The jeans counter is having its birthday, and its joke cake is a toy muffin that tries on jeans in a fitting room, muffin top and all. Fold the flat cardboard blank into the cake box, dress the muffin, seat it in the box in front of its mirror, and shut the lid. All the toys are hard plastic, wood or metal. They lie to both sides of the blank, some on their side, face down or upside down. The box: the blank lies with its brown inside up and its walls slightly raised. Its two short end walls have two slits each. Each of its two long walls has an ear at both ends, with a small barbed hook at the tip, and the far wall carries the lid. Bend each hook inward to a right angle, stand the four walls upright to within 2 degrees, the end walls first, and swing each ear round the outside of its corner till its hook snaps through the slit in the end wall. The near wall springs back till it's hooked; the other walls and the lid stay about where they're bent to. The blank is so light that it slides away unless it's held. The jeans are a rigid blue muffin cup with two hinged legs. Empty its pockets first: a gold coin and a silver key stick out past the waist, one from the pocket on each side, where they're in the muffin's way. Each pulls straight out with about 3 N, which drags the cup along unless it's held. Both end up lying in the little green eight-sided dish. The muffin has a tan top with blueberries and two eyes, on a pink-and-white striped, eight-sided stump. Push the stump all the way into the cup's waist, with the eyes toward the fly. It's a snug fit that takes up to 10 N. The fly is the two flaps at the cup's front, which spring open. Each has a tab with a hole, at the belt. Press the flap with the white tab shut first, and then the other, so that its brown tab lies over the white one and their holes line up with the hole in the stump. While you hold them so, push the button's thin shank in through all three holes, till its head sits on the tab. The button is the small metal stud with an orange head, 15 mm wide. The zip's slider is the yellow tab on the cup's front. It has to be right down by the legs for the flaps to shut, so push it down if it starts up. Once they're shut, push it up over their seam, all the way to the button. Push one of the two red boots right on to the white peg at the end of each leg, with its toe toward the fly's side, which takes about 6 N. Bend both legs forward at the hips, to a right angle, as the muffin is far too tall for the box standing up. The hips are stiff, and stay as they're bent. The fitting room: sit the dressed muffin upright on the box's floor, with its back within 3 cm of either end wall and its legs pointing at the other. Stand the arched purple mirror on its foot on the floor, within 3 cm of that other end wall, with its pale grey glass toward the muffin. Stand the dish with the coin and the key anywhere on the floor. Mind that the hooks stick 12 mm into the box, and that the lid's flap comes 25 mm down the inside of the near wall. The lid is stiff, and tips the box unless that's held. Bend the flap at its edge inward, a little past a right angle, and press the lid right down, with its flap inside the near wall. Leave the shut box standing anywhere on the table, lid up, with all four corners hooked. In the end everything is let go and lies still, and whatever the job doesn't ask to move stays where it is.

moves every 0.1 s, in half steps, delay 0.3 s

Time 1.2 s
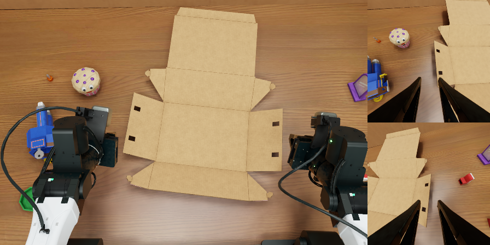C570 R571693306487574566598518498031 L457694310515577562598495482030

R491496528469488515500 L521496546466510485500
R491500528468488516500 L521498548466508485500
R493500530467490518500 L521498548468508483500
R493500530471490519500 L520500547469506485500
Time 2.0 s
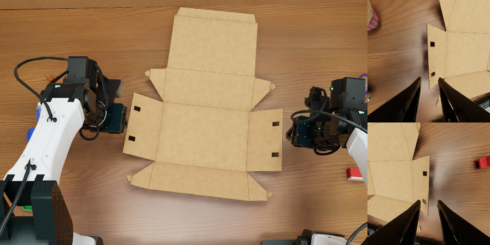C570 R571700309474594520596528492031 L463701318528595513595474484030

R494492521493496512500 L506490525493502490500
R494496521490496513500 L509496529488502489500
R494498521490496513500 L508498526487500488500
R494496521490496513500 L509498529488500489500
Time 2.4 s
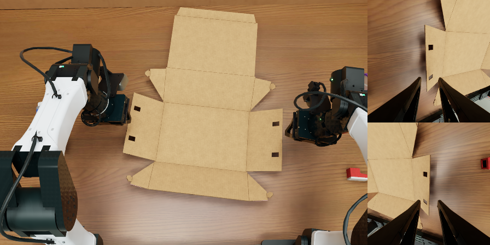C570 R571701310470595511595531491031 L464702321532595502594469487030

R496494519496496509500 L506492525496500492500
R494492518501498508500 L503490522502500494500
R495490516505498506500 L502488517505500494500
R495490514505498506500 L502488514505500494500
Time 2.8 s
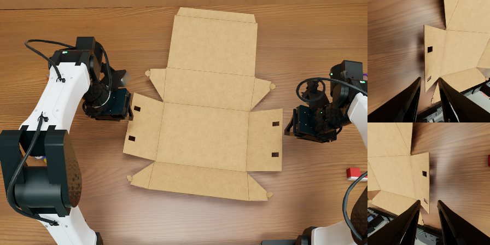C570 R571702311466594502593534488031 L465704323535593492593464490030

R495490514505498506500 L500490513504500495500
R495490514505498506500 L500490513504500495500
R496492512504498505500 L500492510
R497496508 L501496506
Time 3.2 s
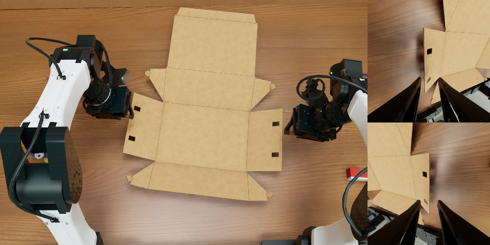C570 R571702312465594502593535489031 L466704324536593492593464490030

hold
hold
hold
hold
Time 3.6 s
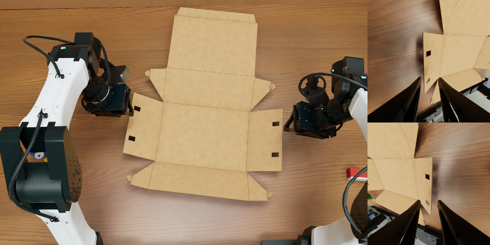C570 R570701313463593503592537490031 L466703325537593493592462490030

R498522496 L498522499
R493546492 L498544496503500500500
R490566483 L497566490
R484580468492502501500 L497576478497502498500
R474562471492504501500 L512552477497502500500
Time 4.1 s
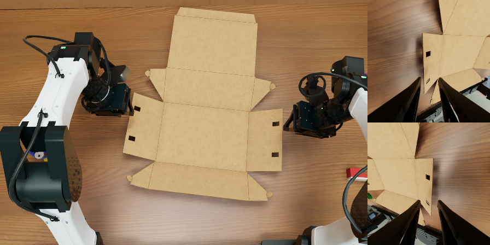C570 R570702314463593505592537491031 L466703326538592494592462489030

R462542474492504501500 L528526476498500503500
R452506481493502490500 L541494478499500514500
R448482483491502478500 L550472480499498524500
R448470489491504468500 L549460484503496532500
